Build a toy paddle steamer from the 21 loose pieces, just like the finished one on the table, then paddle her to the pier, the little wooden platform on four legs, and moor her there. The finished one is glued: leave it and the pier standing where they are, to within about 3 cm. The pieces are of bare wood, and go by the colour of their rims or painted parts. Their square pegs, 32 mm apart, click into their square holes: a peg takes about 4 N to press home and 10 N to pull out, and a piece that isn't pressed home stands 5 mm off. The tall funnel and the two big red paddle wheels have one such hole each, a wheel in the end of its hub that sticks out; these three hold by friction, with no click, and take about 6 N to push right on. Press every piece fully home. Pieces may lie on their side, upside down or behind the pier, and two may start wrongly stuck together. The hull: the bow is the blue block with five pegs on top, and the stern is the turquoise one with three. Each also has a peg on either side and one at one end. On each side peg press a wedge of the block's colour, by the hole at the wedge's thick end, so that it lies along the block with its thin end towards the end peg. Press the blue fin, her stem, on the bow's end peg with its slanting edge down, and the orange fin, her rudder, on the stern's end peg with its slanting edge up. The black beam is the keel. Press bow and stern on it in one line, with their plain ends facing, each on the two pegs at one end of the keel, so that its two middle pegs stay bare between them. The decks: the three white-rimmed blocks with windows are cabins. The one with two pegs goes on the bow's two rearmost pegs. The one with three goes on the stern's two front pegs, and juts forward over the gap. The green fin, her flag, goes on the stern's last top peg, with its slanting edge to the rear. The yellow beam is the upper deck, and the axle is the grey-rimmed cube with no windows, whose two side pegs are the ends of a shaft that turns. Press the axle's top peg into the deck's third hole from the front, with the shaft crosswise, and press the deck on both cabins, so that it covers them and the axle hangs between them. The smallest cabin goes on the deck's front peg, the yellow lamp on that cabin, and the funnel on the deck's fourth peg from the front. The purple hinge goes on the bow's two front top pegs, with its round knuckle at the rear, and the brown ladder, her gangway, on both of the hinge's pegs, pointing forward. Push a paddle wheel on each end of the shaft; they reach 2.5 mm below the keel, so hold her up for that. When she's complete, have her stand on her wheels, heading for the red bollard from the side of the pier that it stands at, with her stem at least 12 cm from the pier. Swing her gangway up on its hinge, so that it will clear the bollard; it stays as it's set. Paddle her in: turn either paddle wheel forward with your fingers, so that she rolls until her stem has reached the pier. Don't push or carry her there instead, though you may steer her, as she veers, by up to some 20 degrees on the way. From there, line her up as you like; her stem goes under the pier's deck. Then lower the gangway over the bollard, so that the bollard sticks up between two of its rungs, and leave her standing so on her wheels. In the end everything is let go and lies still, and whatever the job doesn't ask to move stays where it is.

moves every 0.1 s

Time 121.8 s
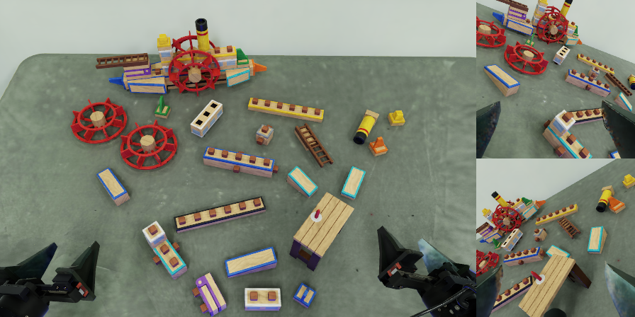C553 R566631308479527594584553503088 L443635306530528591589457483088

L501498500495500499470
L502495499491500498470
L504490499486500497482
L504490500482500496500
L505491501480499496500
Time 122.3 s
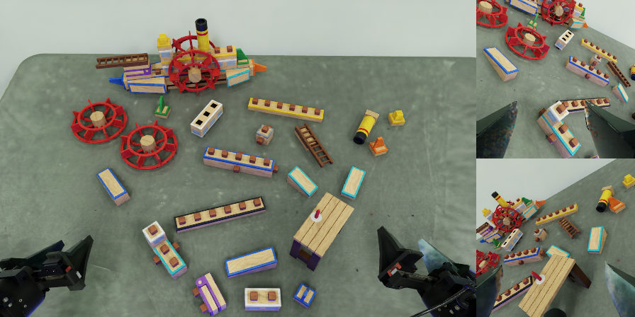C553 R566631308479527594584553503088 L444632307532545584587451493059

L506492502479499496500
L506493504479499497500
L505494505479498497500
L506495505479498497500
L507495506479498498500
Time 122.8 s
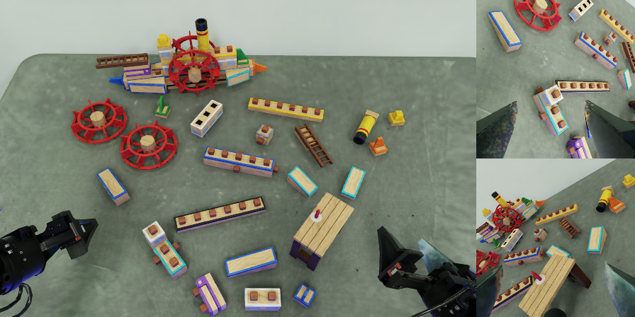C553 R566631308479527594584553503088 L447629310532569565585449513059

L508497508479498498500
L508499509479497499500
L509500509479497499500
L509501510479496500500
L509504510479496500500
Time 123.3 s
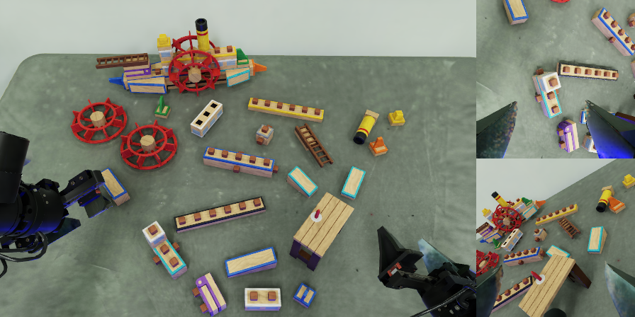C553 R566631308479527594584553503088 L451628316530587540583456533059

L508506510479496501500
L509508510479496502500
L509509510478495502500
L509512510478495503500
L509514509478495503500
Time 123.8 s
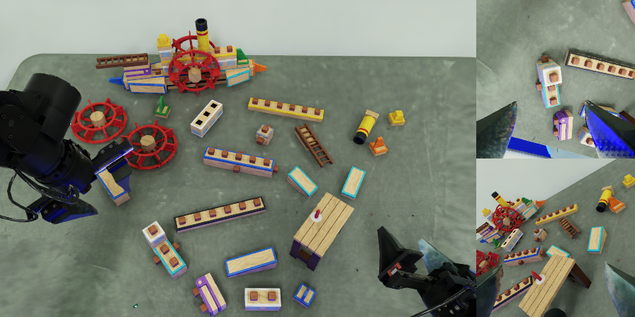C553 R566631308479527594584553503088 L456632323525596511582473551059

L509515506480496504500
L508515504482496504500
L506513503485496504500
L505512502486497503500
L503508499491498502500
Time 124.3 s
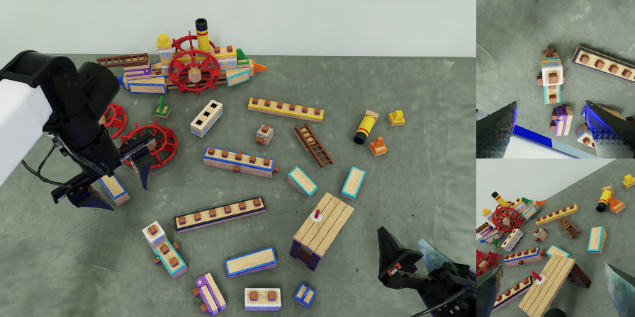C553 R566631308479527594584553503088 L459638327520597490579489560059

L502508498492498502500
L503507499492498503500
L502507499493499502500
L502507498494500502500
L502506499495499502500
